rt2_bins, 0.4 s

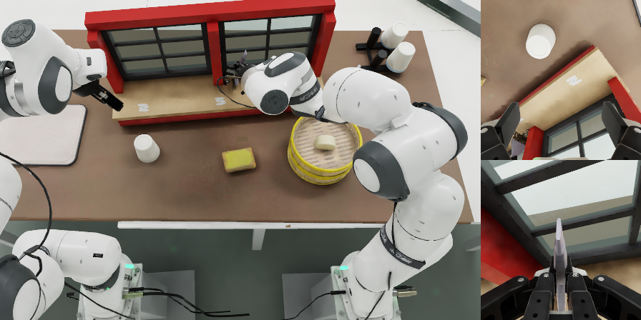R 615 -14 170, 80 25 -54, 9 -95 -31, 11. L 407 349 276, 20 -15 -97, 59 81 0, 88. Camera -175 -22 1135, 42 1 -91, 0 -100 -1

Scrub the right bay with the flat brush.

0 125 151 112 130 127 130 254 128 128 128 128 128 128 0
